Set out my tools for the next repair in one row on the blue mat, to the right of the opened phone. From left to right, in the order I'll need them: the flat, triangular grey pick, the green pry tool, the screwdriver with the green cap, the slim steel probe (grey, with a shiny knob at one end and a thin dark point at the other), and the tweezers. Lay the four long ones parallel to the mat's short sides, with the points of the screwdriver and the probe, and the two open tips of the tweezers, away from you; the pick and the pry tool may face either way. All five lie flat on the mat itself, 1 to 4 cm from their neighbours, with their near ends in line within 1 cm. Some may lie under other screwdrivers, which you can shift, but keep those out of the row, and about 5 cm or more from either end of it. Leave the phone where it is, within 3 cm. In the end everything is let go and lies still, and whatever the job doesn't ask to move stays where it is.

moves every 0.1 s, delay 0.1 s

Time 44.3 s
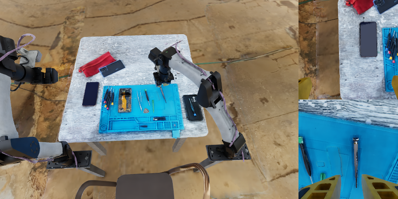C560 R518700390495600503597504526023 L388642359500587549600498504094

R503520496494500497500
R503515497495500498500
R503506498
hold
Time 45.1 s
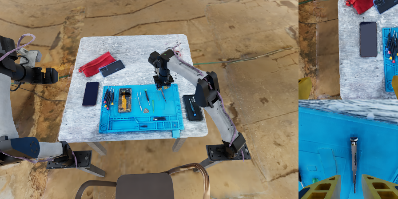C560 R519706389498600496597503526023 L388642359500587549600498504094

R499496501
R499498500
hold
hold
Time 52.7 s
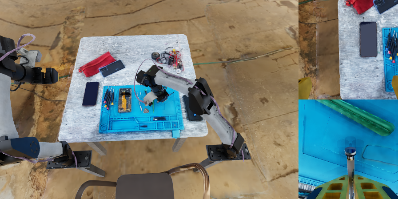C560 R521711375531595508449509585004 L388642359500587549600498504094

R501471491496472495500
R502472491495472495500
R502472491495472495500
R502473491495472494500
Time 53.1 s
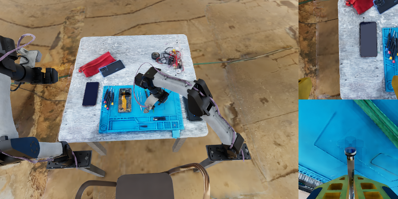C560 R521711373535593511430518569004 L388642359500587549600498504094

R503474490495472494500
R503475490494472494500
R503475490494472494500
R502473491494472494500
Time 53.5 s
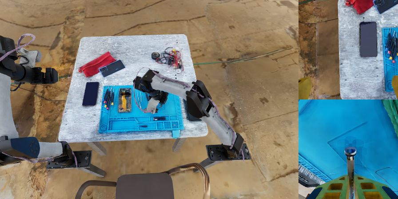C560 R521711371539591513417528548004 L388642359500587549600498504094

R502473491494472494500
R502473491494472494500
R503474490494473493500
R503476491493474493500
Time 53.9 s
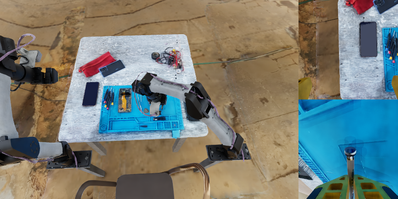C560 R521712369542589516410538523004 L388642359500587549600498504094

R503477492492476492500
R504482494494483493500
R506486495495489494500
R505491496497493495500
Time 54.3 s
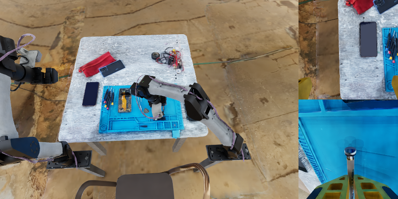C560 R521711367544588518410544503004 L388642359500587549600498504094

R505494496497495495500
R505497496497496495500
R505498496498497496500
R504494497498497497500
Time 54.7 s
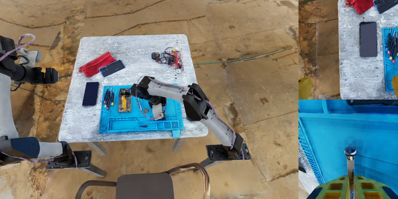C560 R522713367547587517412547500004 L388642359500587549600498504094

R504493497498497497500
R504495497498497497500
R504494497498497497500
R503492497499497497500
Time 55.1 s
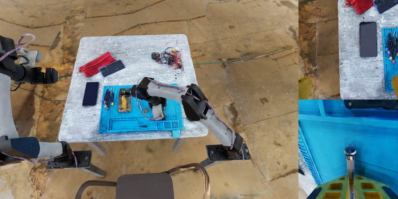C560 R522715367548586516413549499004 L388642359500587549600498504094

R503490497499497498500
R503489497499497498500
R503489497499497498500
R503490497499497498500
R503490498499498498500
R502491499
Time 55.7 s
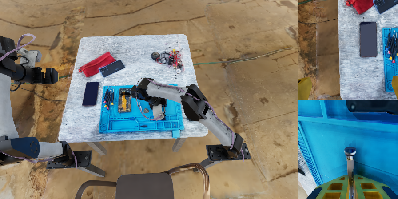C560 R522714366549586516414550498004 L388642359500587549600498504094

R500492500
R501494500
R502495499
R502496499
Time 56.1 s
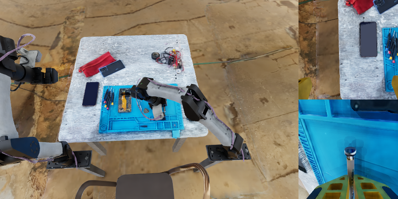C560 R522713366549585517414550497004 L388642359500587549600498504094

R502497499
R502496499
R502497499
R502497499
R502497499
R502497499
R502497499
R502497499
R502497499
R502497499499500499515
R502497499499500499515
R502497499499500499511
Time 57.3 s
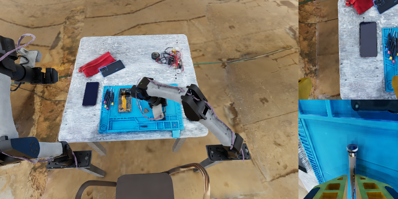C560 R522713366549586517413550497013 L388642359500587549600498504094

R503498498
R504499498
R504499498
R503493498500500500500 L511506502499507504460
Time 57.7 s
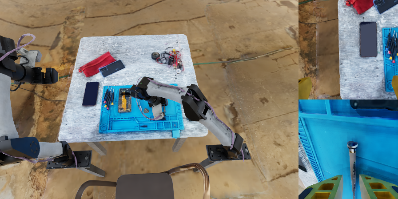C560 R522713366549586517413550497019 L388642359500587549600498504094

R501487499501500501500 L521511505498514507460
R500478500502500504500 L529516507497520510460
R499470501503500506500 L529516507498521512468
R509465499504504507500 L526515508499521513476
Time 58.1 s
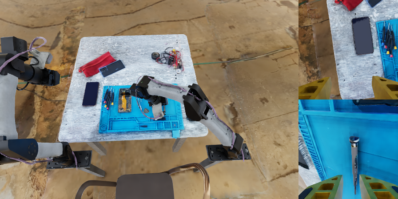C560 R521709367546587518412547498019 L396646360503589546599502489040

R520463497505509508500 L525514508500521513492
R520476497503509505500 L515508507501515510500
R522483499505514509500 L515509508501515510500
R526492501507519512500 L519511509500517511500
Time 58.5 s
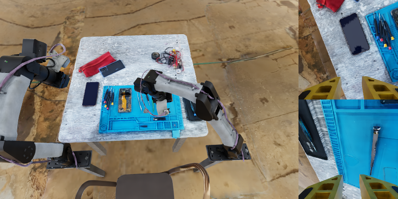C560 R526696365542588520409542501019 L405650362504590544594511468024

R531495501508523515500 L525516509498521512500
R522493507513526522500 L529518510498523512500
R512495512516526526500 L527519511498523513500
R508500514517527527500 L527518511498523513500
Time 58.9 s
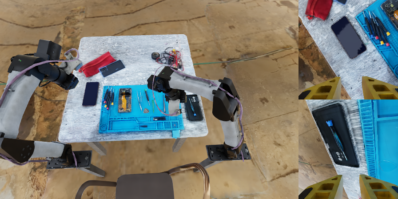C560 R544690360545588514411542518019 L414653364505591542583519448024

R506503515516527527500 L527517512499523512500
R506503517516527528500 L527517512499523512500
R507502518516527528500 L527517511499524512500
R507501518516527527500 L528517511499524512500
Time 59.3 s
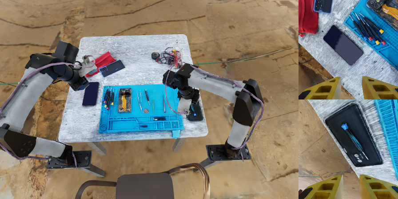C560 R557686358537592511413529541019 L425658366506592539566526429024

R506500519515527527500 L529517511499525511500
R506500520515527526500 L529515511500525510500
R507499520514528526500 L530513512500525510500
R508498521514527525500 L531511512501525510500
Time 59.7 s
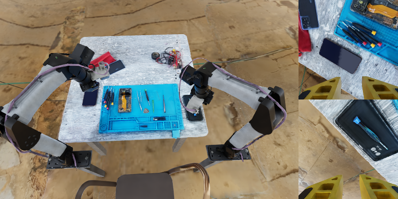C560 R569682356527596510423515562019 L434664368506594534543528414024

R509497522513527525500 L532510513501526509500
R510497523513527524500 L532510513501526509500
R511496524512527523500 L531511513501526508500
R512495524512526522500 L532511512501526508500
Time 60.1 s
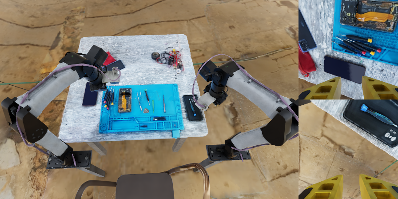C560 R580679354516598508441504580019 L445669370507595531517530406024

R514493524512525522500 L532513511501527508500
R516492523511525521500 L533512511501527508500
R505495525510518517500 L533513511501527508500
R494499527510510512500 L533513511501527507500
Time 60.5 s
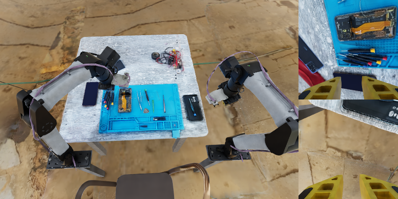C560 R591676353505600507464495593019 L455673373508595529489530405024

R486502529511504509500 L533514510500527507500
R485502532512503508500 L532515510500527507500
R486502533512503508500 L533516509500528507500
R486502533512503507500 L533517508499528507500
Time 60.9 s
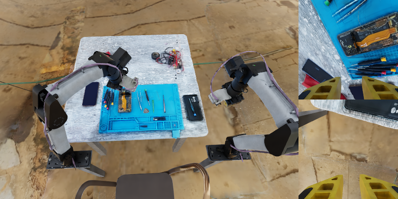C560 R592675351502600505468496595019 L466678376509596527463529411024

R487502533513503506500 L534518507499528507500
R489502532513503505500 L534519506499528506500
R491501529512502504500 L533521503498528507500
R493500526511501503500 L532522503498529506500
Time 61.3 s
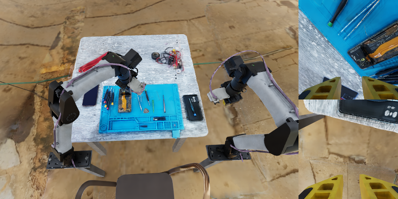C560 R590676354499600508470493595019 L476683380510596526440527425024

R494499522509500503500 L533524503497529506500
R496498518508500502500 L532526502497529506500
R497498513506500501500 L532528501497529506500
R499498508504500501500 L528529499496527506500
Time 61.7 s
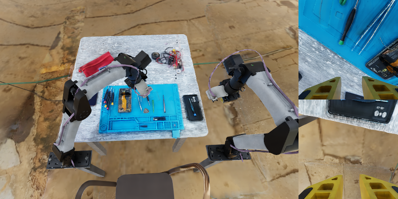C560 R589676358497599513471487595019 L487689383512596525421525444024

R500499504 L520524496496522506500
L514523495496517505500
L509522494496513504500
L507522494496511503500
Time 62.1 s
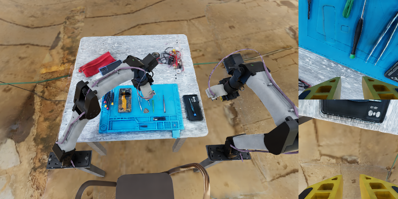C560 R589676360497599516471484594019 L494695384513597523410521461024

L507521495496509503500
L507520496496507502500
L508518496497506501500
L507516496497506501500
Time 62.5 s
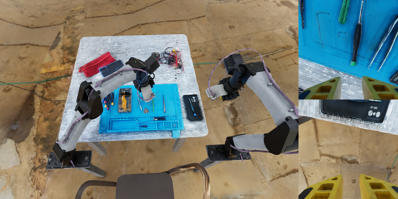C560 R589676360497599516471484594019 L496699384512597521407518467024

L507515496497506501500
L507518495497506501500
L506516495497505501500
L504513495497503501500
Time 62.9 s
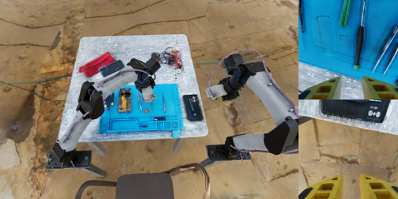C560 R589676360497599516471484594019 L497701385513597521406519471024

L502512494496502501500
L501512494496502502500
L501512494496502502500
L501512494496502502500
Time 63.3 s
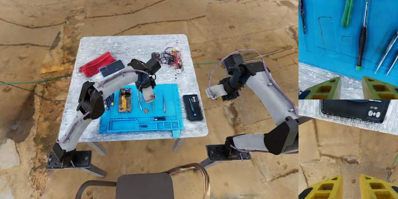C560 R589676360497599516471484594019 L498702385513597521406519472024

L501509495496501501500
L500504495
L499500497
L499498498
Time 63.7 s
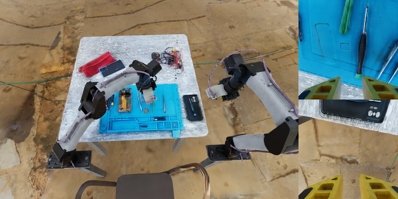C560 R589676360496599516471484594019 L499705384513598518405517473024

L499498499
L499498500
hold
hold
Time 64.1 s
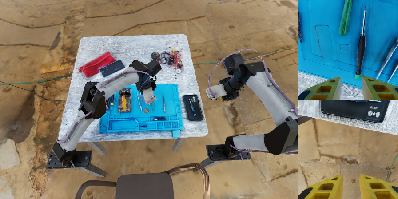C560 R589676360496599516471484594019 L498705383512598517405517473024

L499508498499500501500
L498515496498499502500
L498518495498499502500
L498522495497499503500
L498522497498499503500
L499519498498499503500
L498518499498499502500
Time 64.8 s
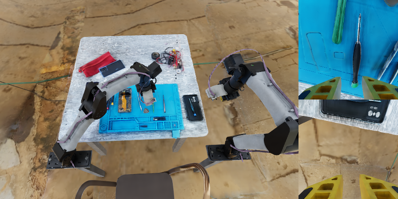C560 R589676360496599516471484594019 L498708382510598515405514473024

L498518499498499502500
L498517499498499502500
L498515499
L498515499
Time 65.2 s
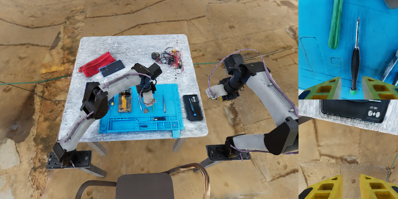C560 R589676360496599516471484594019 L498711382509599514405512473024

L498515499499499502500
L498513499
L497513498
L497512498
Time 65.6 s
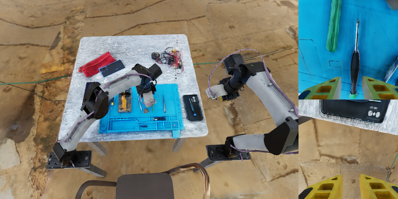C560 R589676360496599516471484594019 L498713382508599513405512473024

L497511498
L498509499
L498509499
L498507499
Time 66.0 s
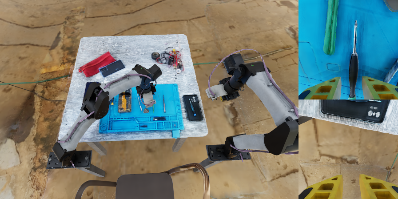C560 R589676360496599516471484594019 L497714381508599513404511473024

L499505500
L499503501
L499502501
hold
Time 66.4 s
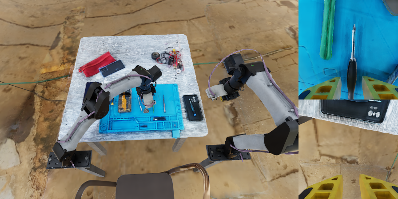C560 R589676360496599516471484594019 L497715381507599512405510472024

hold
L499500501500499501476
L499500501500500501476
L500500501500500500491
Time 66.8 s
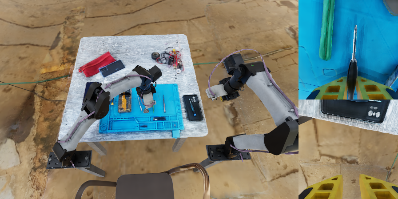C560 R589676360497599516471484594019 L497715381507599512405510472009

L500499501500500500493
L500499501500500500493
L500499501500500500493
L501493502501500499493
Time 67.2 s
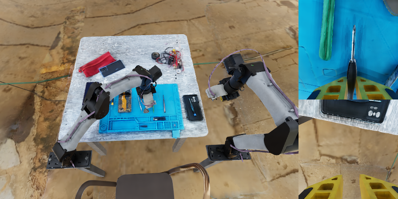C560 R589676360497599516471484594019 L497716381507599512405510471008

L502487502502500498493
L503478503504500496493
L504468504505500495493
L506466503503492493493
L508465501502485491493
L509465500500479490493
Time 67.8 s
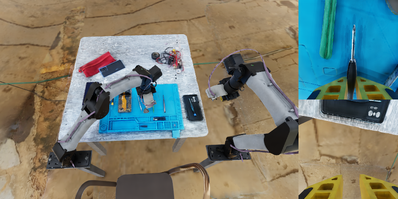C560 R589676360497599516471484594019 L497715381507599513406510468008

L509469497498475489493
L510470495497474489493
L511473493496473488493
L512473493496473488493
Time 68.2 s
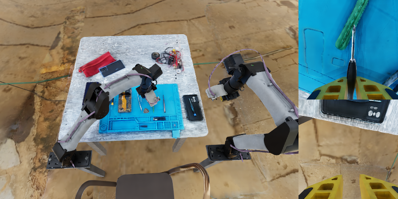C560 R589676360496599516471484594019 L498713382508599513416514448008

L512474493495473488493
L512473493495473488493
L513474493495472488493
L512475493495472488493
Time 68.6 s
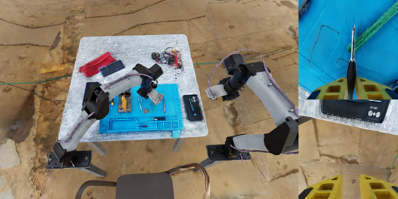C560 R589676360496599516471484594019 L499712380511599511434515427008

L513476493494473488493
L513476493494473488493
L513476494494473489493
L513476494494472489493
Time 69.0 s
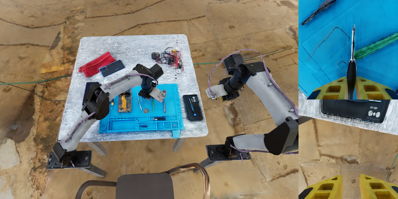C560 R589676360496599516471484594019 L501712379513599509456514411008

L514476494494473489493
L513480492493473490493
L513481492493473490493
L513482493493473490493
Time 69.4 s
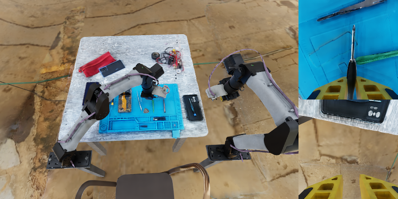C560 R589676360496599516471484594019 L503710378516598507482510402008

L512483494492473490493
L512483494492472490493
L513483494492472490493
L513483495492473491493
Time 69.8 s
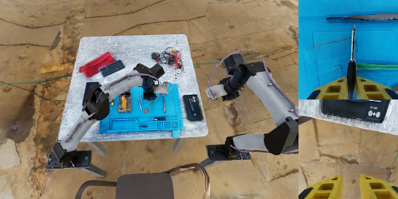C560 R589676360496599516471484594019 L504710376518598505509503400008

L513483494492473491493
L514483494492473491493
L513487493491473492493
L512488493491473492493
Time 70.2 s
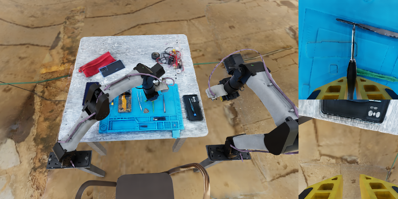C560 R589676360496599516471484594019 L506709375521598503535495406008

L512488494491473492493
L512488494491473492493
L512488494491473493493
L513489494491474493493
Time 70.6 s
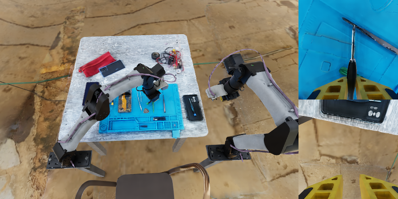C560 R589676360496599516471484594019 L507708373524597501558486420008

L513489494490474493493
L513490495490474493493
L513490496490473493493
L513491496490473493493
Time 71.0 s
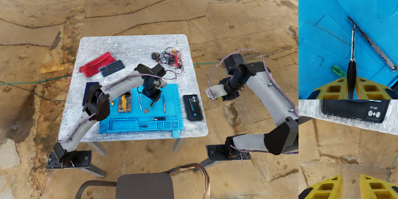C560 R589676360496599516471484594019 L509708372526597498576478439008

L513492496490473493493
L513493495490474494493
L513494494490474494493
L512495494489474495493
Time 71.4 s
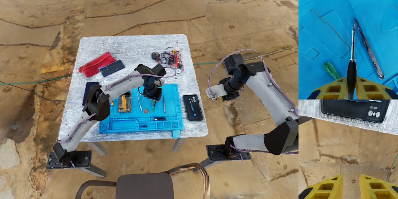C560 R589676360496599516471484594019 L511708371529596497589472463008

L511496494489474495493
L511497494489474495493
L511499494488474496493
L508502495491481497493
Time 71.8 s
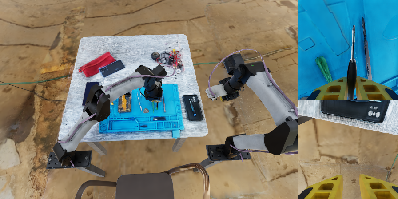C560 R589676360496599516471484594019 L513709369531595495594468490008

L507504496494489497493
L505507497496495498493
L503509497497498499493
L503509497
